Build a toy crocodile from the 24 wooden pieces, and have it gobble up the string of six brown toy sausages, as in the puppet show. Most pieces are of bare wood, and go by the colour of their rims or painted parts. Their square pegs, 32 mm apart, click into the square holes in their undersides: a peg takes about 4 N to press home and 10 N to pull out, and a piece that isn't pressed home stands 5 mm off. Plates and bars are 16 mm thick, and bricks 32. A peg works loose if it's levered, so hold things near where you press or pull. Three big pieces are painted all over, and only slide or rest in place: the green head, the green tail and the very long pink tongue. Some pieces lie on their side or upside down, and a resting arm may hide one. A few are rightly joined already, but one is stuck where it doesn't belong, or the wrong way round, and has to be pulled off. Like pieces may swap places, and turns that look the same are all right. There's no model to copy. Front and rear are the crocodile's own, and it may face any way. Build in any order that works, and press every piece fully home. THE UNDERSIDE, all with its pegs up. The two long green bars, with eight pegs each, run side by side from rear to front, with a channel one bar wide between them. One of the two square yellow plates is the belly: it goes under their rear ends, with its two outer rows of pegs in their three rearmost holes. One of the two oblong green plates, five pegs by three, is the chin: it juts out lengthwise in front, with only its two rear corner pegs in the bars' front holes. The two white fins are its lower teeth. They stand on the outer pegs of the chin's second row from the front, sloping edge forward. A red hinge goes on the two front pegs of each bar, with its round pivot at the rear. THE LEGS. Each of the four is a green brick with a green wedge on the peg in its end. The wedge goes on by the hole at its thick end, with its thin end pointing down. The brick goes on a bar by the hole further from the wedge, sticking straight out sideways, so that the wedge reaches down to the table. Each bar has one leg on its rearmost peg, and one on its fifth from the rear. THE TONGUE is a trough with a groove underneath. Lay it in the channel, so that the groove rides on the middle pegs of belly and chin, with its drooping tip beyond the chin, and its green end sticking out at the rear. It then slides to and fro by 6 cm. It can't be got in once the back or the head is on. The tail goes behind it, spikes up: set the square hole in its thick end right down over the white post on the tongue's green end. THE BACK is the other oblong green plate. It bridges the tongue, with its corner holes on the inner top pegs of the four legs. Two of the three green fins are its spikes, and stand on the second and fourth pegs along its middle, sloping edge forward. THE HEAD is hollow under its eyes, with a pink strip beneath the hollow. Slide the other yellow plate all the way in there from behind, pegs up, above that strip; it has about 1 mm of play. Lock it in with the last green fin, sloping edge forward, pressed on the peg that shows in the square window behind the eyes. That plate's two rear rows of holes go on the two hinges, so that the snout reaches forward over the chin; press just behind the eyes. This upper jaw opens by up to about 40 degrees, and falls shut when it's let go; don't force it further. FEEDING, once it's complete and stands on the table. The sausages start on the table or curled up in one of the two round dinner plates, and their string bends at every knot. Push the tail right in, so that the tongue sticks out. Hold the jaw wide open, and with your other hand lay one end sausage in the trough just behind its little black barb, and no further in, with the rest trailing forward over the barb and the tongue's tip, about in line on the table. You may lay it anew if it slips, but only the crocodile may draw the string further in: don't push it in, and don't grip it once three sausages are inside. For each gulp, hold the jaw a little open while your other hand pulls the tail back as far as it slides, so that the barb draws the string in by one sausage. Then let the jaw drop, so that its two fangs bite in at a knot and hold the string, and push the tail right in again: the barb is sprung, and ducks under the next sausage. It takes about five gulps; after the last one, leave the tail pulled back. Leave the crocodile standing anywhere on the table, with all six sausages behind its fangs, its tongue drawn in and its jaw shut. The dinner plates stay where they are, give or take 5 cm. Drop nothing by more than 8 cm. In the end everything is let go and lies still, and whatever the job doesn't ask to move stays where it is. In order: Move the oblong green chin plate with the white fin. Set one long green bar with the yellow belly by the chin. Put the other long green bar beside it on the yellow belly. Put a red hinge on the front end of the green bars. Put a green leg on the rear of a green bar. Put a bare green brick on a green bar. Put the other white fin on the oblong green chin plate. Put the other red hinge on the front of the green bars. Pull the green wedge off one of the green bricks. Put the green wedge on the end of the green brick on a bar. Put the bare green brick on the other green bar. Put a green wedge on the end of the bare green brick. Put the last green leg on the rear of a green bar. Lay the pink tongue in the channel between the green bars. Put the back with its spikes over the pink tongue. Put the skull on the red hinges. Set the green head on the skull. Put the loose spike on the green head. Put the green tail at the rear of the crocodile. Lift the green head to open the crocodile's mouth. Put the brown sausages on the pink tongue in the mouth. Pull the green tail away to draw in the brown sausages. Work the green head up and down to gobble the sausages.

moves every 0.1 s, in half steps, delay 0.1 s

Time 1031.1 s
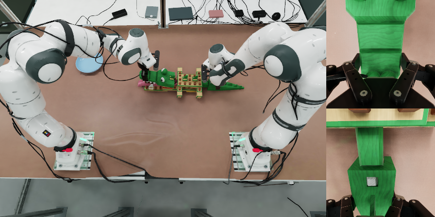C565 R588768417524597498508500600060e604613350 L470747423505600500494500400075e392617354

R538486486 L496500503
R536486487 L496500503
R536486487 L496500503
R536486487 L496500503
R536486487 L496500503
R534488485 L496500503
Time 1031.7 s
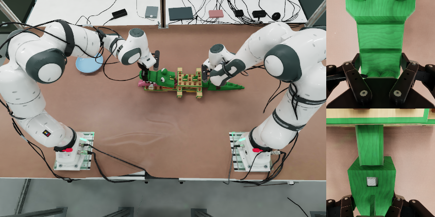C565 R589768417524597498507500600060e605612350 L470747423505600500494500400075e392617354

R528488486 L496500503
R518490487 L496500503
R507494493
R501498494
